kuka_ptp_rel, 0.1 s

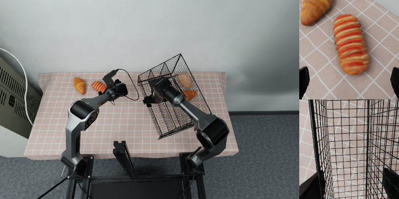R joints 37 88 -74 -6 66 20, 281 -102 192, 23 9 -97, 33 -94 -1, 69. L joints -34 118 -80 52 59 -107, 430 178 92, 50 48 -72, 69 -73 -1, 100. Camera -172 -42 1003, 50 -3 -87, -3 -100 2

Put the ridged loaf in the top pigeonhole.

R: PTP_REL {A1 -0.16, A2 -0.15, A3 -0.02, A4 0.33, A5 -0.02, A6 0.29}
R: GRIP(28.8)
L: PTP_REL {A1 0.05, A2 0.85, A3 -1.01, A4 -0.10, A5 0.41, A6 -0.23}
